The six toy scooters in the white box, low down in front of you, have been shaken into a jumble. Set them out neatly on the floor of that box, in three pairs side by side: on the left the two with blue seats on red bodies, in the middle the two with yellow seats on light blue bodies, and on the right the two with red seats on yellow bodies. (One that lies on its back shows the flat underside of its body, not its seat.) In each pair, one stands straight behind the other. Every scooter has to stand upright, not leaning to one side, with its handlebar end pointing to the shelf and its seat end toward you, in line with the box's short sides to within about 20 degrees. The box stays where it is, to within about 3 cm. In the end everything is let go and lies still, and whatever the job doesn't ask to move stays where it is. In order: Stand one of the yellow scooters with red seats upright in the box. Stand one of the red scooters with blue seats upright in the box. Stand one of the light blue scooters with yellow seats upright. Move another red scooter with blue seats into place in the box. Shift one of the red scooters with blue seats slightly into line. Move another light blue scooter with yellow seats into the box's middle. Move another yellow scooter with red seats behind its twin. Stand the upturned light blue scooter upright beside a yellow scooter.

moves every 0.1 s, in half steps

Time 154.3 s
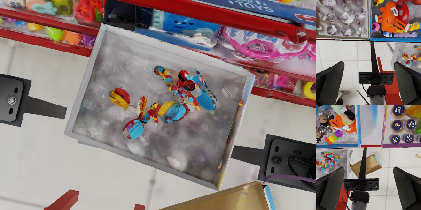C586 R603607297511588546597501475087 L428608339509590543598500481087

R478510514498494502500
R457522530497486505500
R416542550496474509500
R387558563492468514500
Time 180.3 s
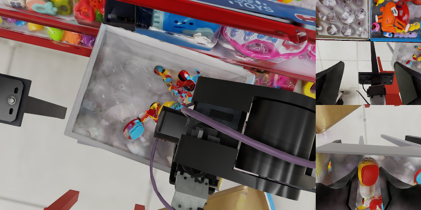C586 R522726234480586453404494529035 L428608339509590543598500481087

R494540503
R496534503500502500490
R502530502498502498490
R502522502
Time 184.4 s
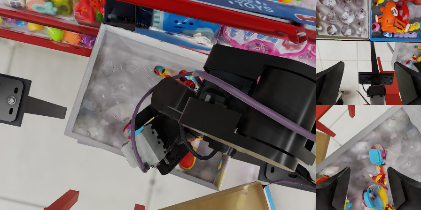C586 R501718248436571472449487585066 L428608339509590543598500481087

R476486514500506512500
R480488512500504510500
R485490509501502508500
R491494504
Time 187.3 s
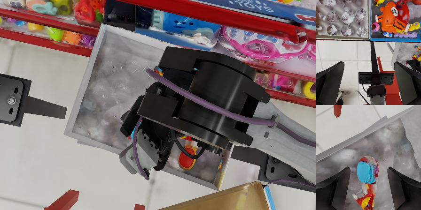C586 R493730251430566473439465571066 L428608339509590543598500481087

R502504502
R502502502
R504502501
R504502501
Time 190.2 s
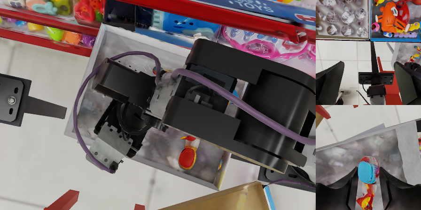C586 R485720254455580460420483558036 L428608339509590543598500481087

R498484478477478472490
R507492472474476466490
R515500469471476463490
R520500466469478461490
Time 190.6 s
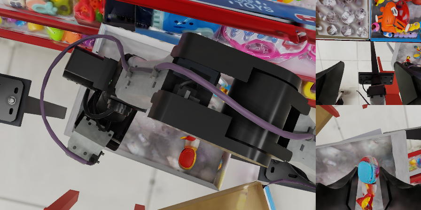C586 R479719255468582452413495550036 L428608339509590543598500481087

R522496465467478461490
R522492465467480463490
R522490465467482465490
R532486466469488465490
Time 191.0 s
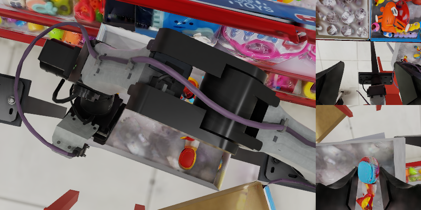C586 R476721255482580443409509541036 L428608339509590543598500481087

R540482464471492465490
R543480466474496470490
R537480469478498478490
R529482470481500483490
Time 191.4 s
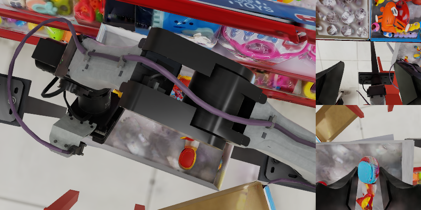C586 R479721253491579439410520538036 L428608339509590543598500481087

R524482475483502487490
R518484478486502488490
R514484479486502490490
R513486481488502492490
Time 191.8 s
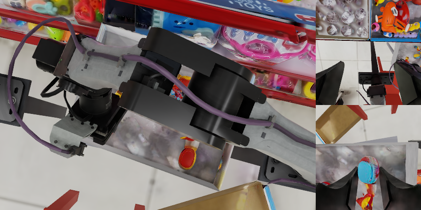C586 R480720252493577436410523537036 L428608339509590543598500481087

R514490485490502492490
R512494490495500493490
R507496495
hold
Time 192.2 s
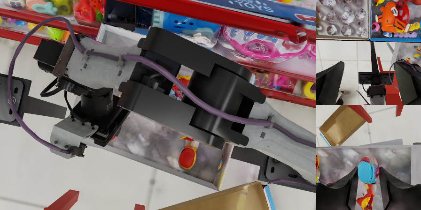C586 R482719250495574433411527537036 L428608339509590543598500481087

hold
hold
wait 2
R500510498496498501490
R501520496489496498490
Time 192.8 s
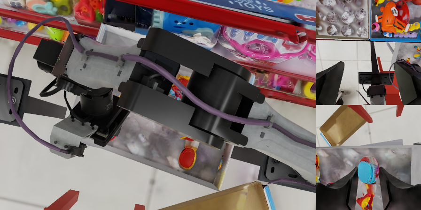C586 R481719250495574433411527536036 L428608339509590543598500481087

R500540498488494500490
R500552502488494500490
R505550503494498501490
R503542506
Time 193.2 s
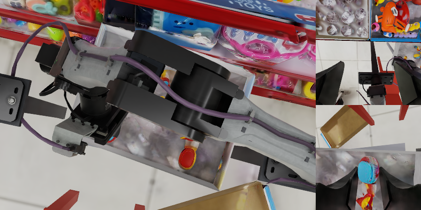C586 R481728249499571429410530532036 L428608339509590543598500481087

R503526506
R497520509500502502490
R494512509
R492508512
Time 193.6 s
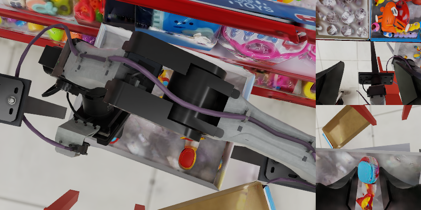C586 R482730248500570429410531531036 L428608339509590543598500481087

R494506509
R496506509
R496506509
R496508509
R496506509
R496506509
R496506509
R496506509
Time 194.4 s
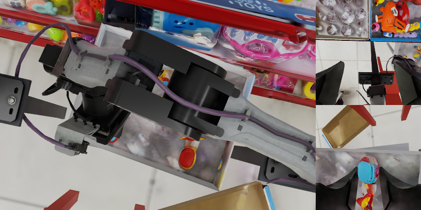C586 R482730249499570428410531532036 L428608339509590543598500481087

R497508507
R497508507
R497508507
R497508507
R497506505
R497506505
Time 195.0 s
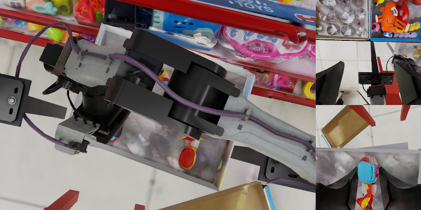C586 R482730249498570428410531532036 L428608339509590543598500481087

R499504504
R499504504
R499504504
R499504504
R499504504
R500504502
hold
hold
R500504502
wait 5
R500502502502500500517
R500502502500500500517
R500502502500500500516
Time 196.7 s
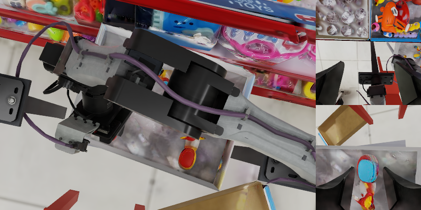C586 R481731250497571430410529533050 L428608339509590543598500481087

R505492493
R505494495
R505494493
R503494495
R494482501498500502500
R483470509501498506500
R486436523502500502500
R488402535506502499500
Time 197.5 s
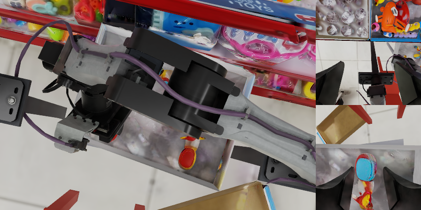C586 R480731252497573431409527533051 L428608339509590543598500481087

R525382546511514474500
R561360546514526453500
R592368546522546421507
R619392541532564397507
